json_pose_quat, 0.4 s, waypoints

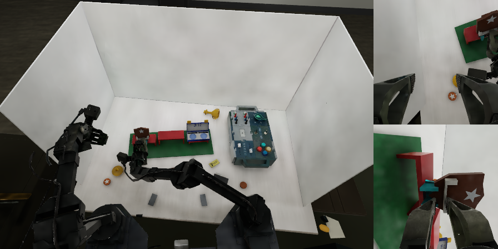R 416 187 87, 95 -3 -30, 30 0 95, 16. L 325 357 292, 46 10 -88, -25 -94 -23, 62. Camera -167 -8 1059, 57 -4 -82, -6 -100 1
{"right": {"position": [0.416, 0.187, 0.087], "rotation": [0.427, 0.577, 0.564, 0.409], "gripper": 0.016}, "left": {"position": [0.325, 0.357, 0.292], "rotation": [0.085, -0.959, 0.148, -0.225], "gripper": 0.062}}

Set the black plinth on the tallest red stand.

{"right": {"position": [0.364, 0.176, 0.112], "rotation": [0.429, 0.586, 0.567, 0.390], "gripper": 0.017}}
